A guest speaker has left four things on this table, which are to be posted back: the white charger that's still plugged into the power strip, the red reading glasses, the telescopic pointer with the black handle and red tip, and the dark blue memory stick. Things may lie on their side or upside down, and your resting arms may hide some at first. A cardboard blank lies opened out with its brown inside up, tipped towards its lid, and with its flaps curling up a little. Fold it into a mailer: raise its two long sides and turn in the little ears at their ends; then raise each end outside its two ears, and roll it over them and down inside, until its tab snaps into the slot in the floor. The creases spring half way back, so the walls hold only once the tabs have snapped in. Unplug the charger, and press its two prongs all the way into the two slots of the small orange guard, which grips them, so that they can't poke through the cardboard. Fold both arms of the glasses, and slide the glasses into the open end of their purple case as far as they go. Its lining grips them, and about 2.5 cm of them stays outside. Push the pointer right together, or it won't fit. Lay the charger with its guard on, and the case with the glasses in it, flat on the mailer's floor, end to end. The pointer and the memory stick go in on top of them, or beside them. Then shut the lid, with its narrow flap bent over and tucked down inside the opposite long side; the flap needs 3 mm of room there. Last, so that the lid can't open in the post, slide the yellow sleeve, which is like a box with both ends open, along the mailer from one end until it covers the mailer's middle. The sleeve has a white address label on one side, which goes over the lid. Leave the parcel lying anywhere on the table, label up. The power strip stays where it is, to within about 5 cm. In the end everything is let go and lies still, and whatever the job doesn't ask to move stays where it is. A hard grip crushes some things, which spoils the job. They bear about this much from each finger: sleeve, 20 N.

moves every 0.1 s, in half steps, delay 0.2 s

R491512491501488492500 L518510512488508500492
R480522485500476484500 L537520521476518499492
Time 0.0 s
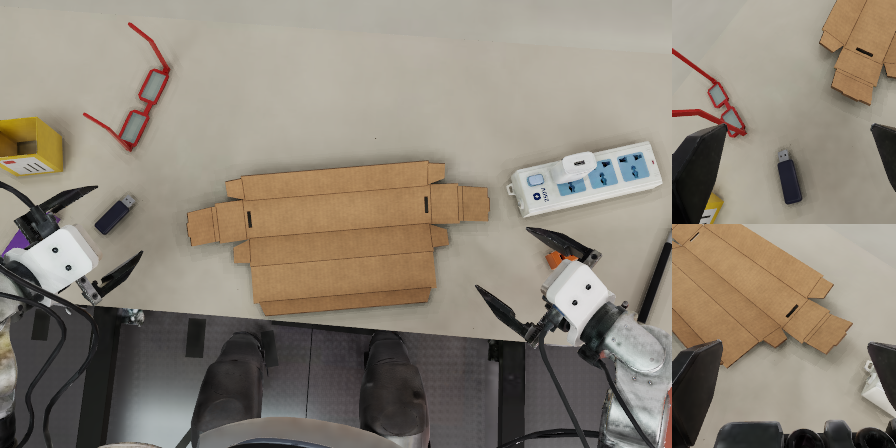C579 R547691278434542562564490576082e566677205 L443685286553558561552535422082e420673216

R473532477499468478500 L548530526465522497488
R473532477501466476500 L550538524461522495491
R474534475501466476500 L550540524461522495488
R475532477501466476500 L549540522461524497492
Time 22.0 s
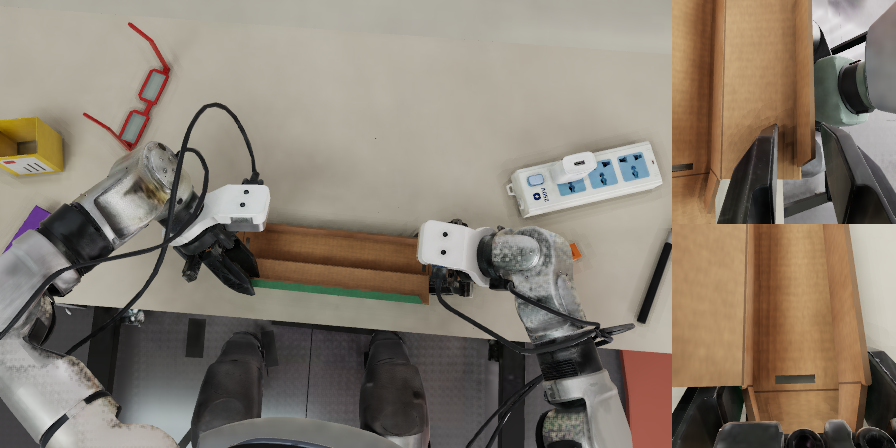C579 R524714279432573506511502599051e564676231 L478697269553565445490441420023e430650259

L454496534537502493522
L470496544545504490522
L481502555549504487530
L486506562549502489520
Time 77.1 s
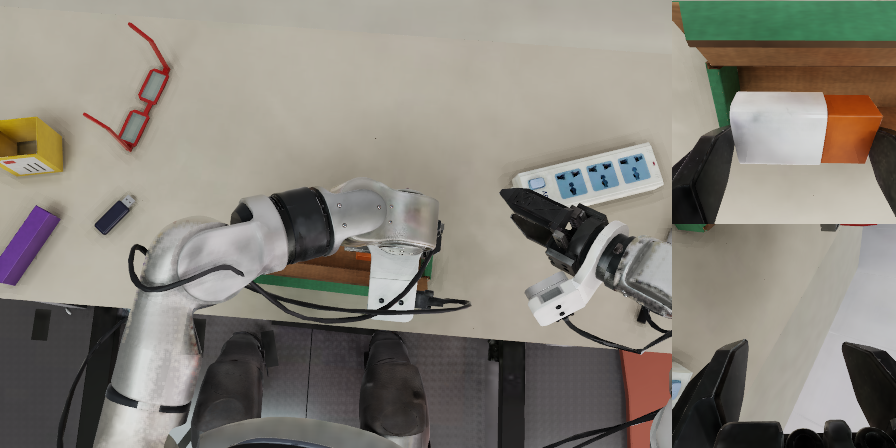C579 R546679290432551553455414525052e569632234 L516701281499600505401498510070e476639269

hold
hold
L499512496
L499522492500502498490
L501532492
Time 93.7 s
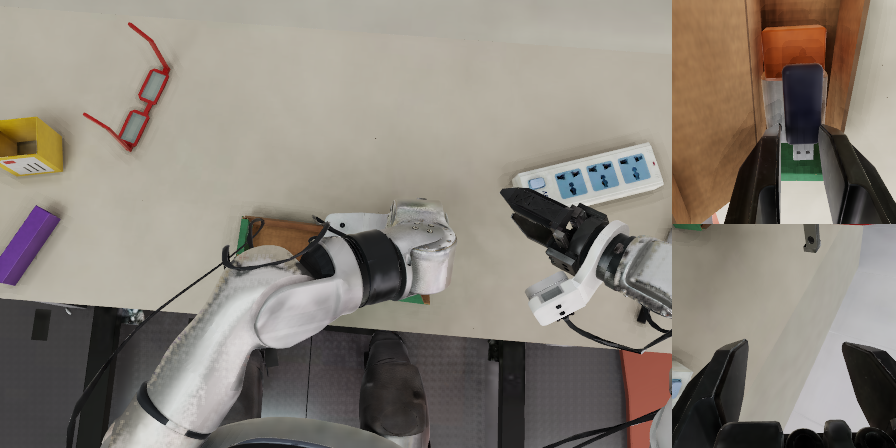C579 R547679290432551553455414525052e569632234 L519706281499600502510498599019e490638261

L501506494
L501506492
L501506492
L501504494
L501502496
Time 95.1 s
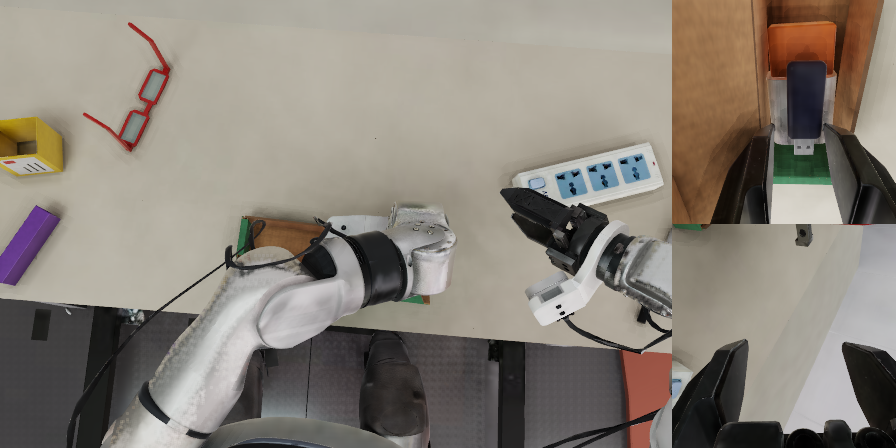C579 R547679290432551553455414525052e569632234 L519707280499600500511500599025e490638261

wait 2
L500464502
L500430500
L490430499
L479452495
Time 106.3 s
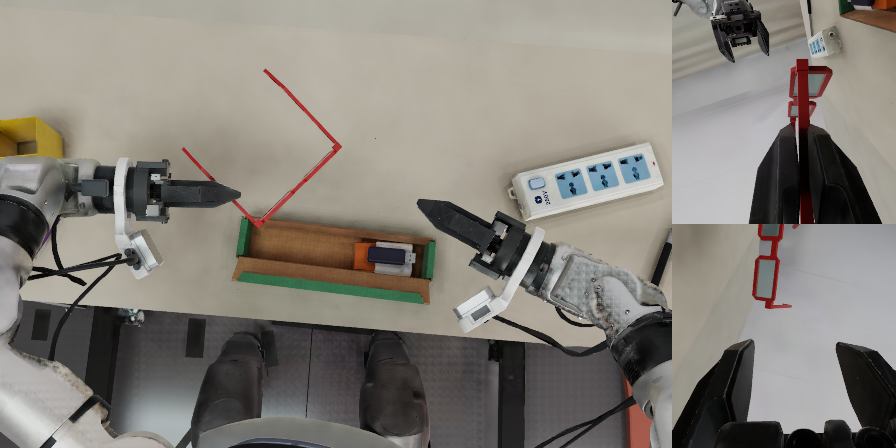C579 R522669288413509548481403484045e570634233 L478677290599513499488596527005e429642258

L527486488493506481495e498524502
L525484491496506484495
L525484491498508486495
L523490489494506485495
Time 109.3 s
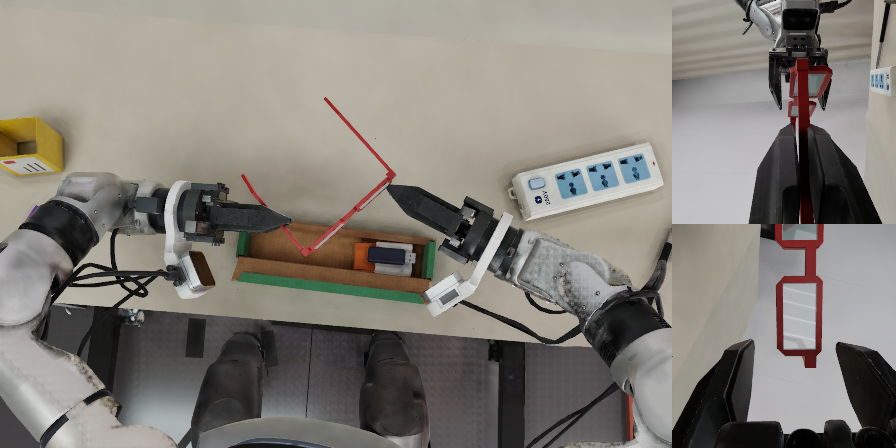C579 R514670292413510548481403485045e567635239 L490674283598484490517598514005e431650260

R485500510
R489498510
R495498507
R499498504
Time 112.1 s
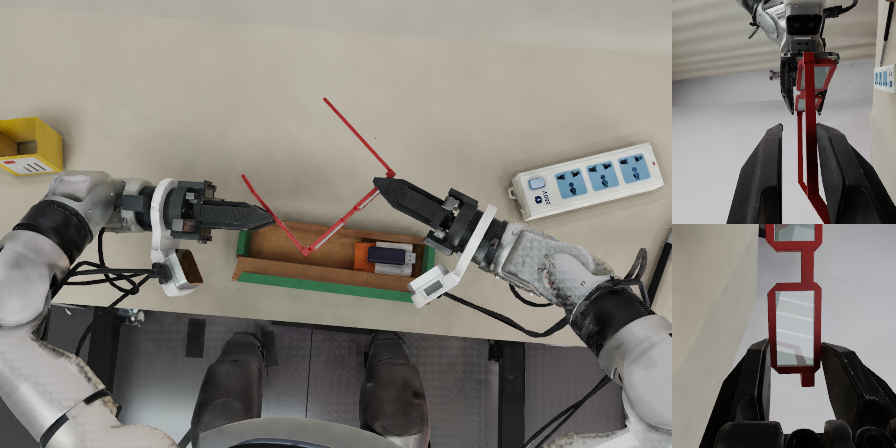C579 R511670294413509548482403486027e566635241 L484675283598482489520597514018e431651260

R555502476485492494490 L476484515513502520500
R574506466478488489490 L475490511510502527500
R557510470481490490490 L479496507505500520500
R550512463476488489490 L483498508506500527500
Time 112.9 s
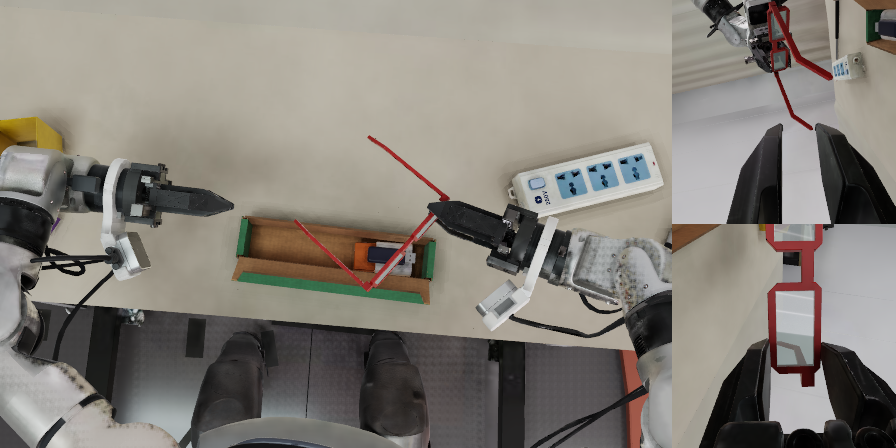C579 R525670286410524536475403502027e567632237 L474674287599508489494597522016e428650258

R432510463466486488490 L539494505506500533500
R431508469471488492490 L543494502506500527500
R457508480481494496490 L559492500506500527495
R485506492490500499490 L573490500506502527495
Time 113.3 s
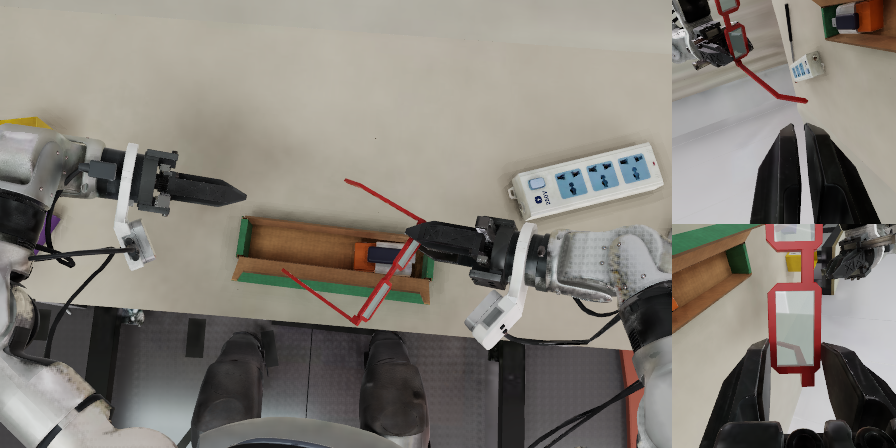C579 R518671279410538520465408517027e565629238 L479674289594533491470591528005e429645258

L572486498505502524500
L560492498503500520500
L548496500502498516500
Re507508495 L542496500502500512500
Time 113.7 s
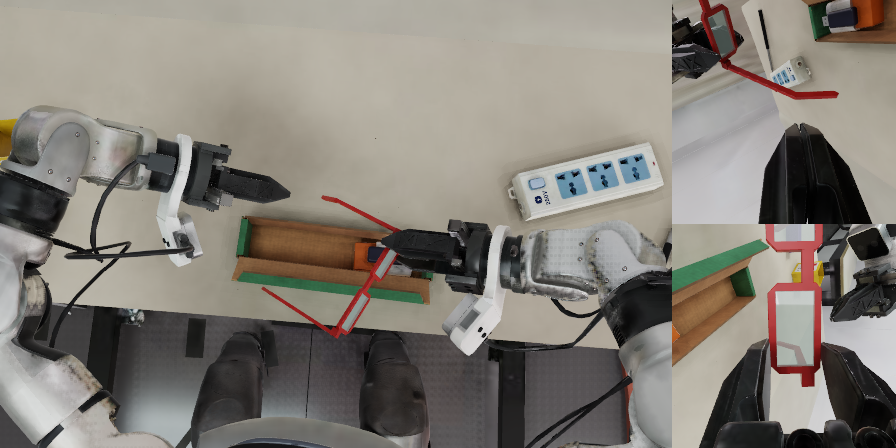C579 R514672277410540516464409521027e564627239 L490673290586549492455583533000e433641261

Re507510495 L534496499501500510500
L528496500501498508500
R498494502 L522496501501498506500
L520496499501500504500
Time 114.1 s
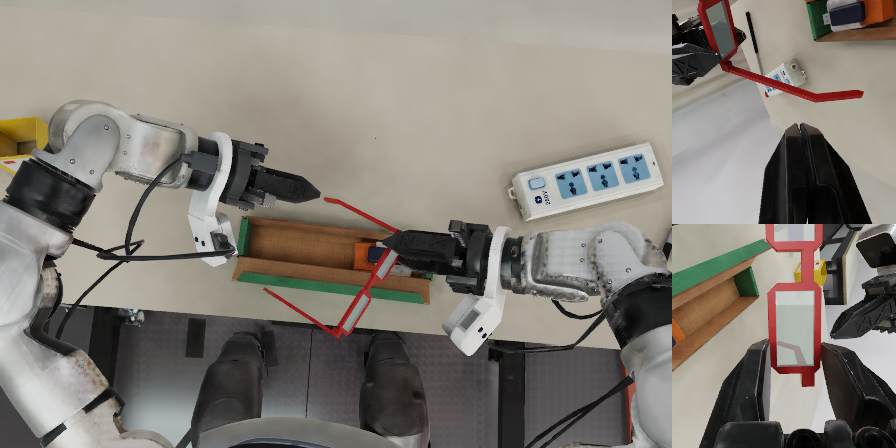C579 R514672277410541516463410523027e565628239 L497673290582557493449579534000e436639263

L518496500501500504500
L518496500501500504500
L520496499501500504500
L514496500
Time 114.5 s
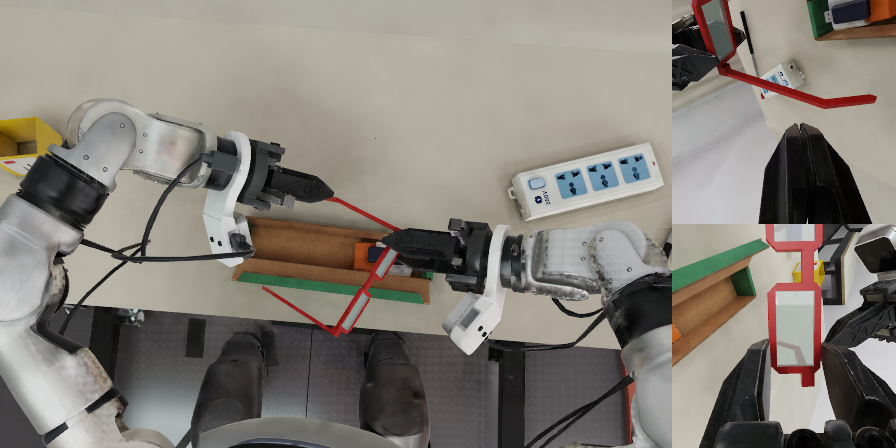C579 R514672277410540516463410522027e565628239 L500673290580560493446577535000e438638264

L508496499
L502494500
L502494500
L502494500
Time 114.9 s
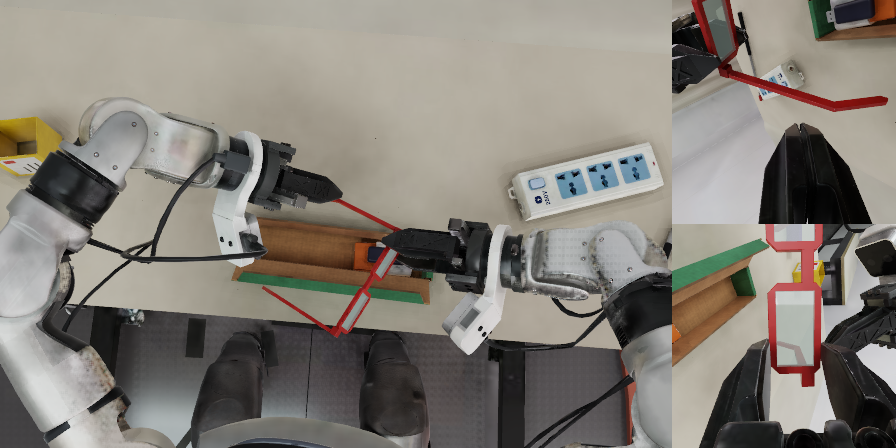C579 R514672277410540516463410522027e565629239 L502673290579561493444575535000e440637265

L502496500
hold
hold
hold
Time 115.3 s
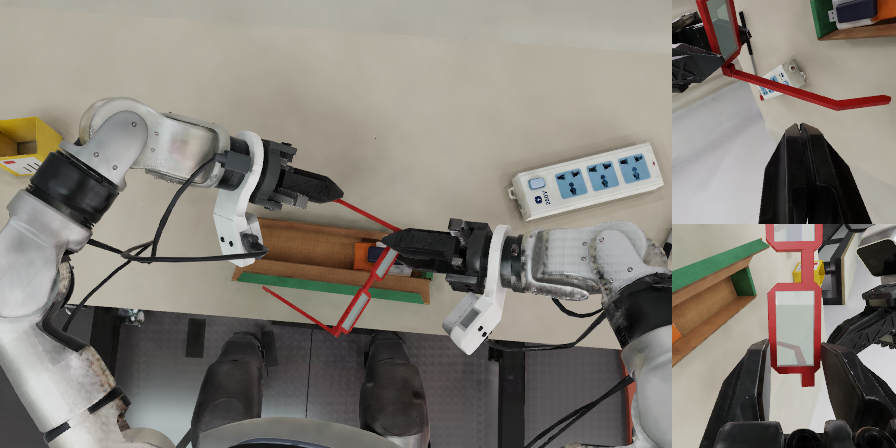C579 R514672277410540516463410522027e565629239 L502672290579561493444576535000e440637265

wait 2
Le497528504
Le497558508
L502492502e502576512
L503480504506500497500e512576511
L499486504e519580508
L494494503e529584506
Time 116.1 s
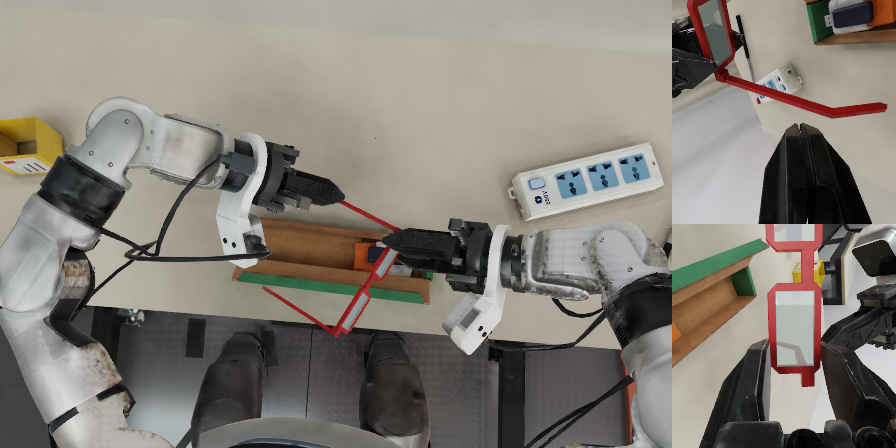C579 R514672277410540516464410522027e565629239 L503673289578562493444575535000e440646266

L490500503e529572502
L488502504
L488506504
L492512501
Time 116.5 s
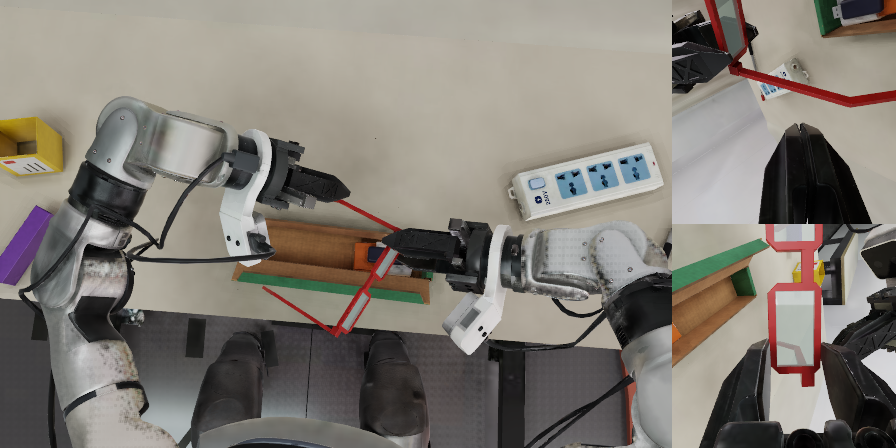C579 R514672277410540516464410522027e565629239 L504671290578562494444574537000e444655268

L496510499
L496508501
L496508503
L496508503
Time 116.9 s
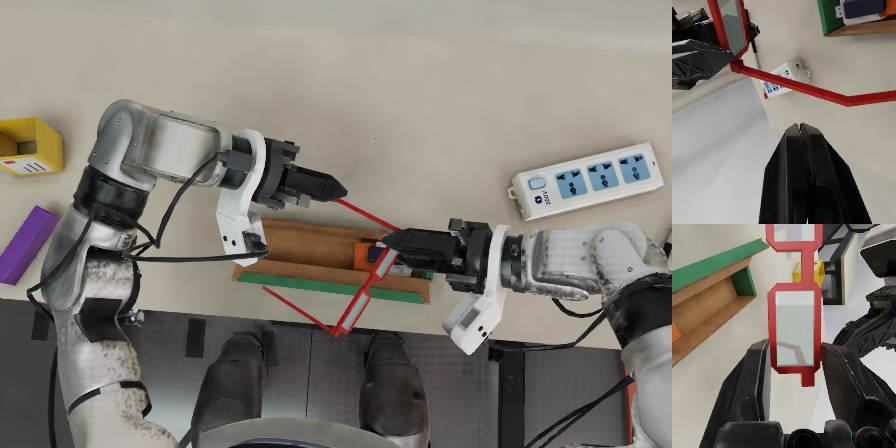C579 R514672277410540516464410522027e565629239 L503671290580560493446576535000e444658267

L496506501
L498504500
hold
L518512500
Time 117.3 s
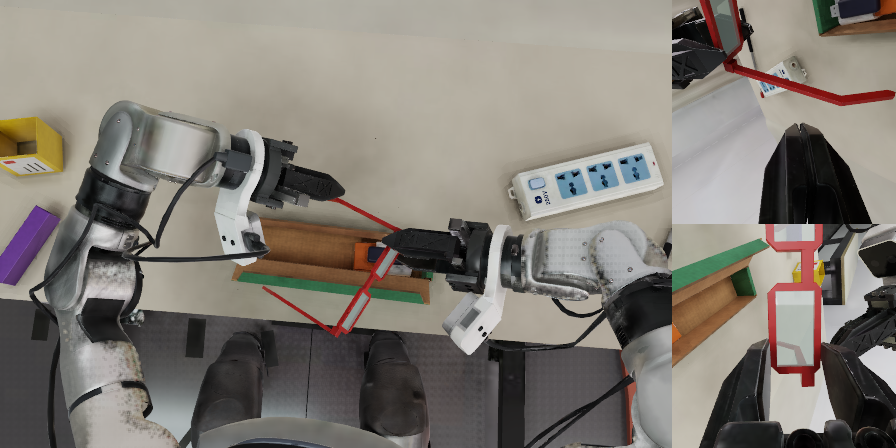C579 R514672277410540516464410522027e565629239 L502672290579561494444575535000e445659267

L538522499
L548530500
L549528502502498500500
L514520482
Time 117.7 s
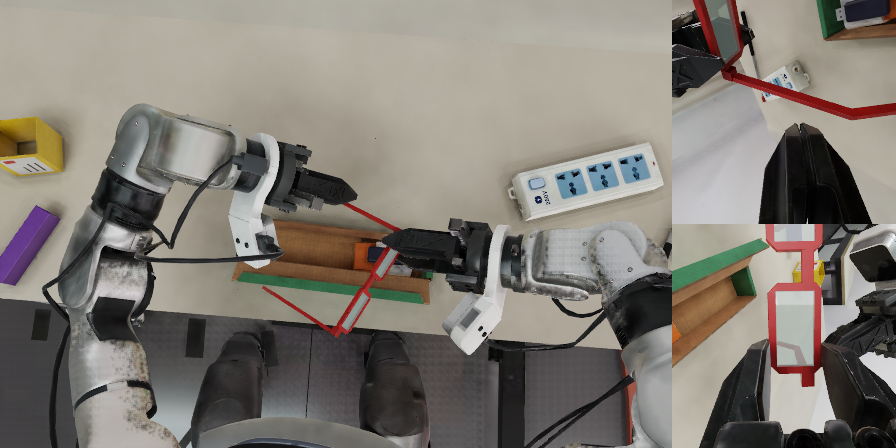C579 R514672277410540516464410522027e565629239 L506673289579561493445576535000e447661268

L481512462
L474496443
L491482433
L508476436
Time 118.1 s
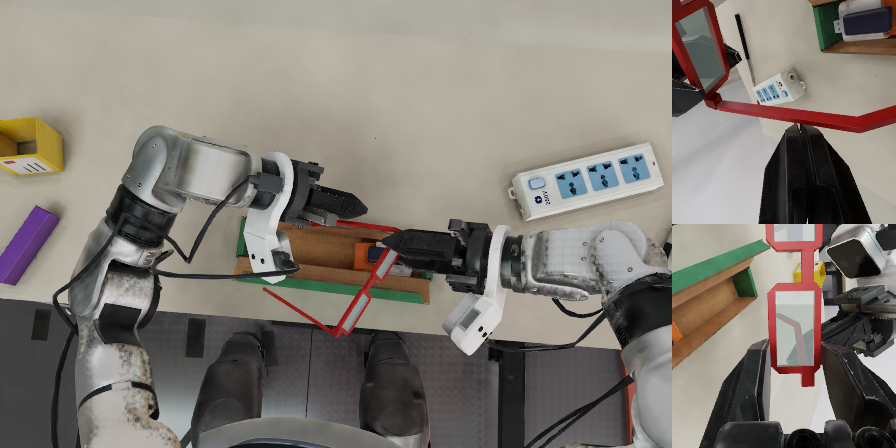C579 R514672277410541516463410522027e565629239 L508678286579561494444576534000e447667265

L517476443
L520478457
L520484467
L512494482
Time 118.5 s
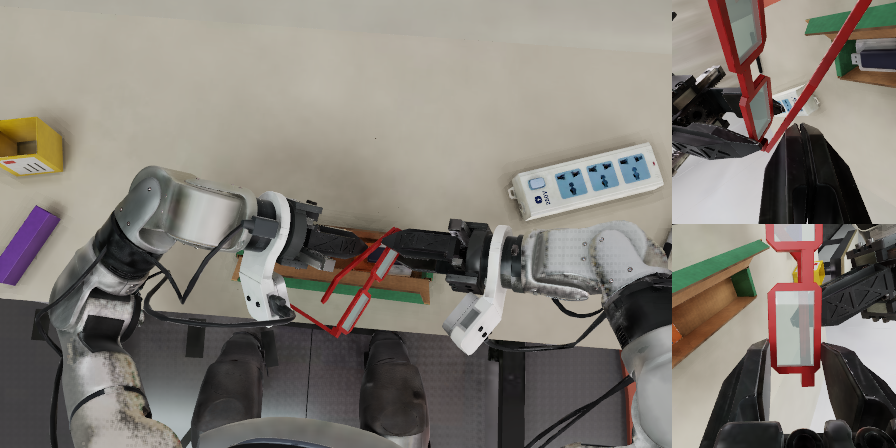C579 R514672277410540516464410522027e565629239 L509674275580560494445576536000e442669262

L507500491
L476490499
L450478503
L436482486
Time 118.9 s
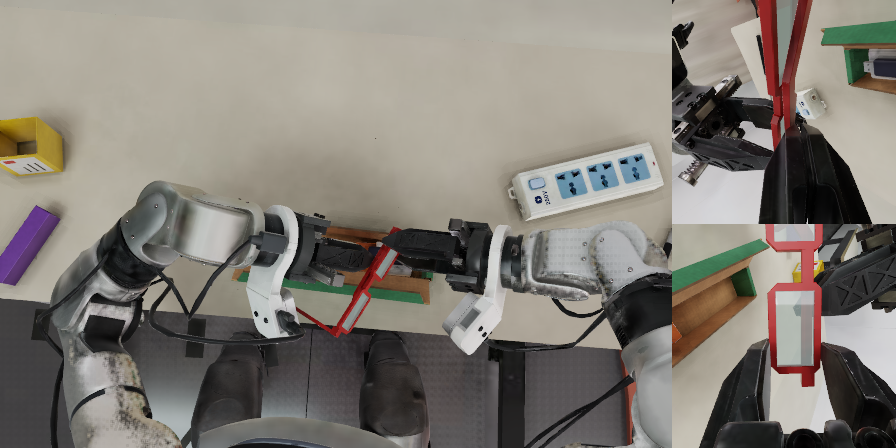C579 R514672277410540516464410522027e565629239 L510673273580560495445576535000e442669262

L435494468
L439504452
L442504445
L446504445
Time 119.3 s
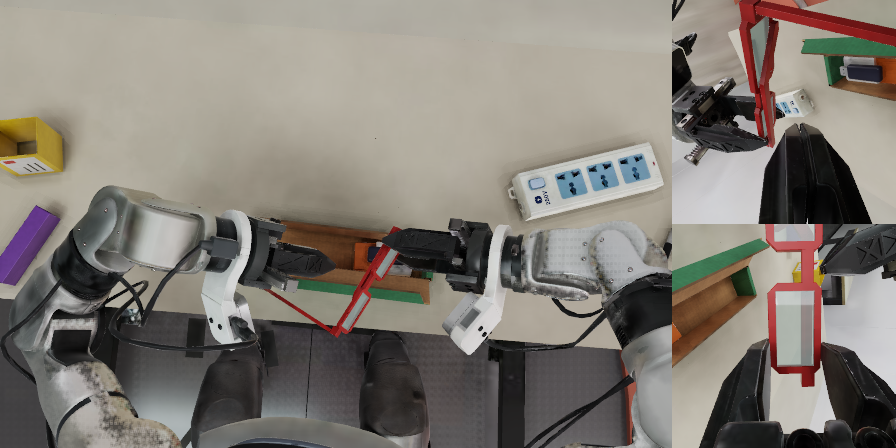C579 R514672277410540516464410522027e565629239 L500671271579561495444576534000e434667258

L444506445
L482518458e474506453
L518530471e499524480
L527526488
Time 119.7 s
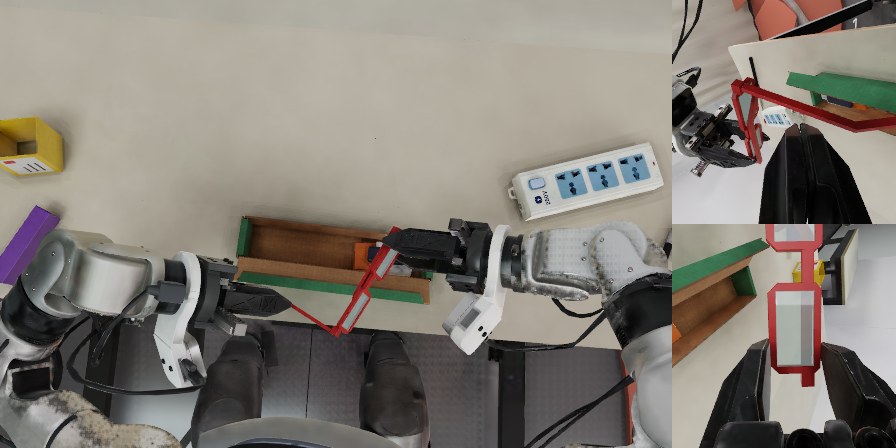C579 R514672277410540516464410522027e565629239 L489673261580560494445576534000e424668246

L512520496
L513512522
L524510543
L539506551496496503500
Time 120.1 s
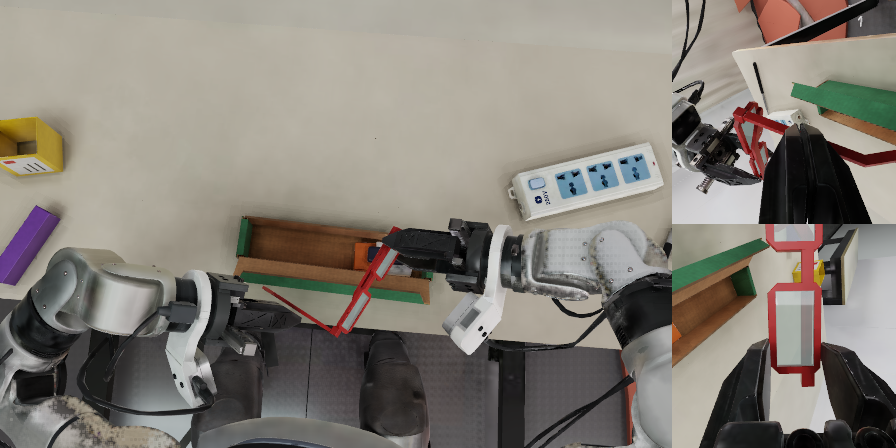C579 R514672277410540516464410522027e565629239 L492676258580559494446576537000e424670245

L546506544495496505500
L548500528495496505500
L547498516495496507500
L537500505495496505500
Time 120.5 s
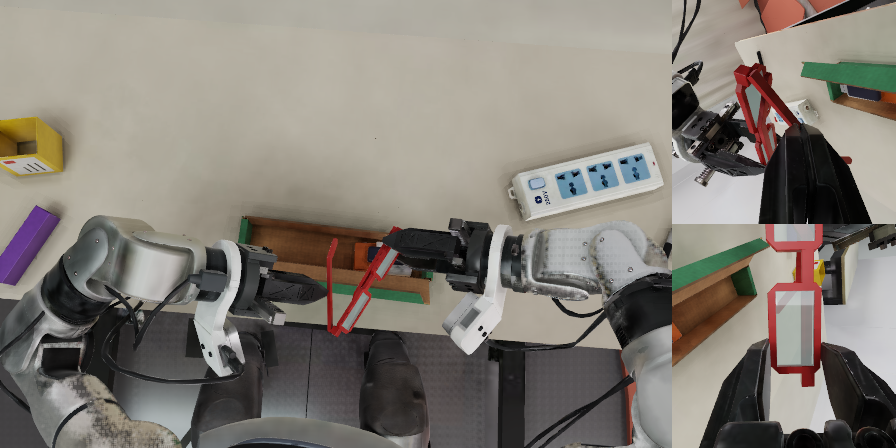C579 R514672277410540516463410522027e565629239 L498674265581558494448576538000e430670253

L528500500497496504500
L514504500
L508502499
L495508505
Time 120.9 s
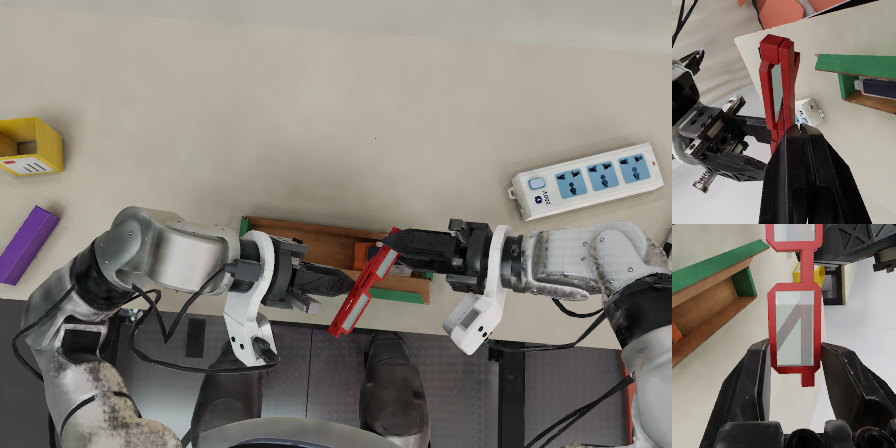C579 R514672277410540516463410522027e565629239 L505673267580560494445576535000e436670258

L482514513
L472506516
L468498516
L473490508
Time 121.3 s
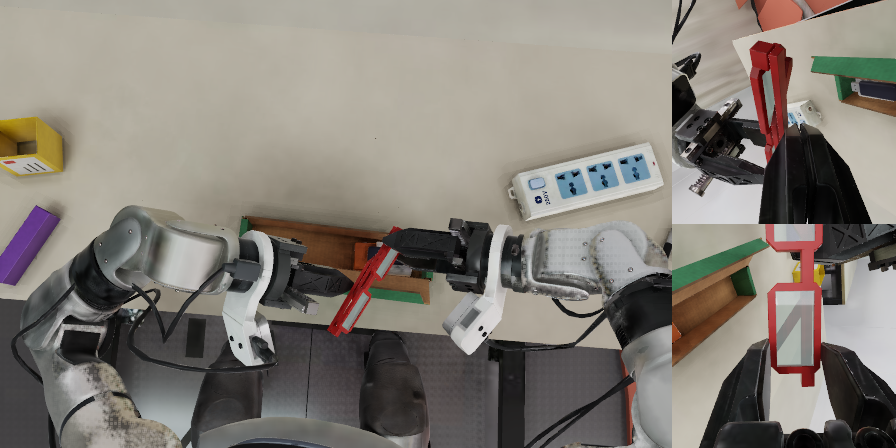C579 R514672277410540516464410522027e565629239 L504674268579560494445576536000e435669258

L478492505
L480494505
L482498504
L482498504
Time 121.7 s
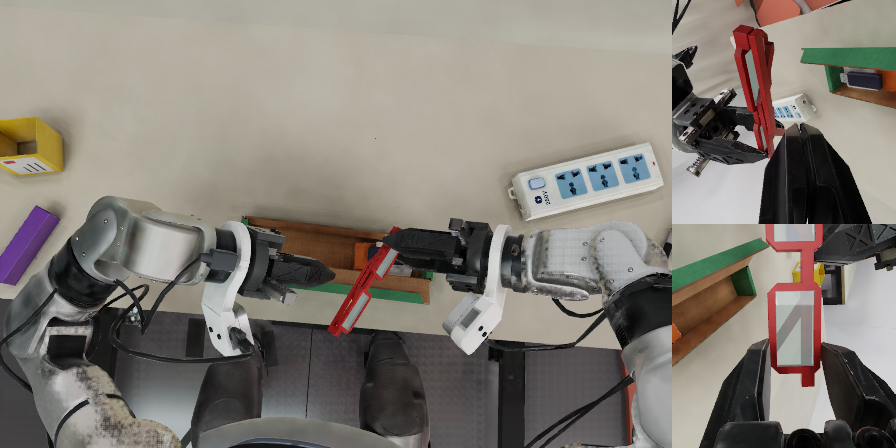C579 R514672277410540516464410522027e565629239 L500673269580560494446576536000e432668257

L482496504
L485498506
L491500505
L494502503
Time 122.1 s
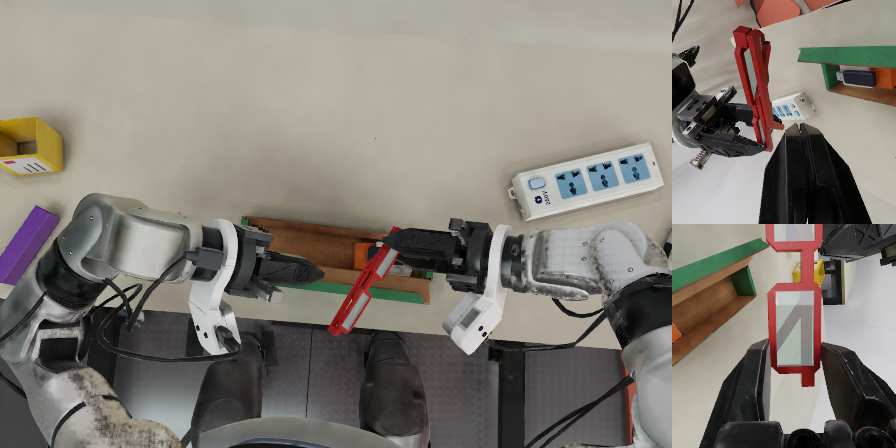C579 R514672277410540516464410522027e565629239 L497671269580560494446576537000e431666256

L496504503
L496504503
L497504504
L498502502
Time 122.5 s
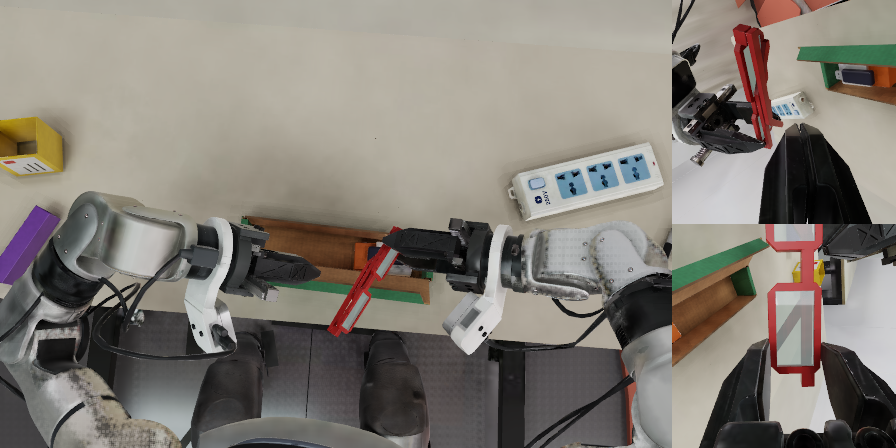C579 R514672277410540516464410522027e565629239 L496671269580560494446576536000e430666256

hold
hold
hold
L480508503489486495500
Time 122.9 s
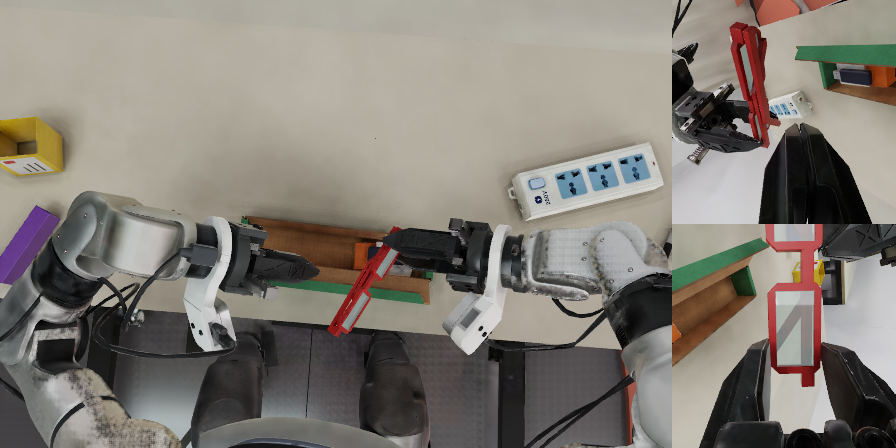C579 R514672277410540516464410522027e565629239 L496672270580560494445576535000e430666255

L460514503481474492500
L450512503476468489500
L452502502480470485500
L452502502480468485500
L450504503480468485500
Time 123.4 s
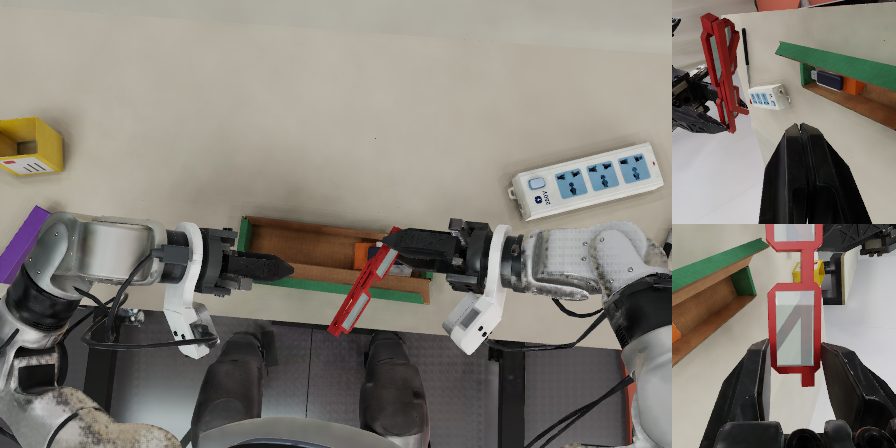C579 R514672277410540516464410522027e565629239 L490675270581558499443580518000e425668248

L450504505480468487514
L450502505480468485505
L448504507478466487500
L446504507478466487500
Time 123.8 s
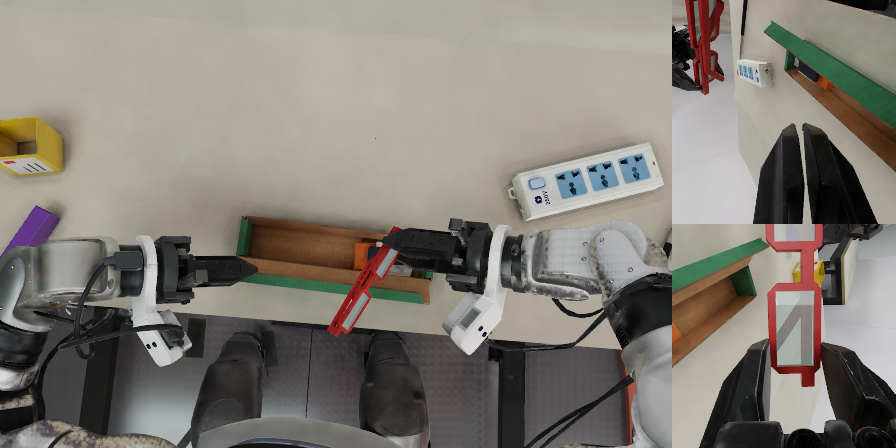C579 R514672277410540516464410522027e565629239 L479679270585552509449585490004e419669235

L447506509478466487508
L446508507478464485509
L446510507478464485509
L444510505476466487505
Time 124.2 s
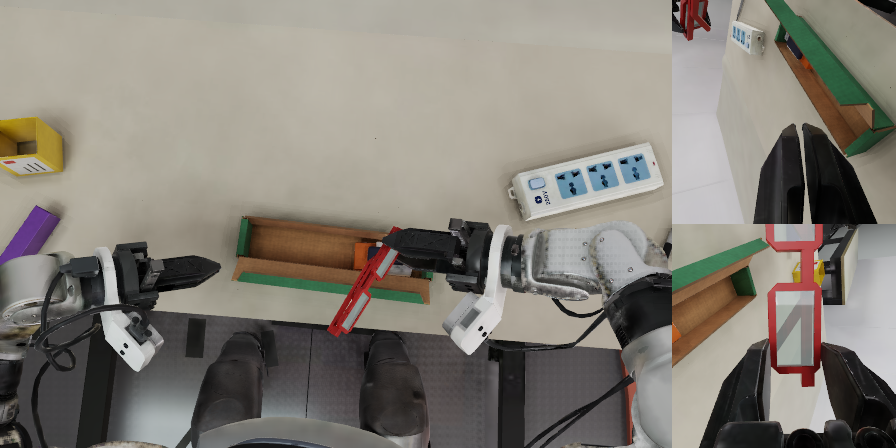C579 R514672277410540516464410522027e565629239 L470681271585549520459585466005e417669225

L444510505476466487506
L444512505476466487500
L444512505476464487506
L444514505474464487505
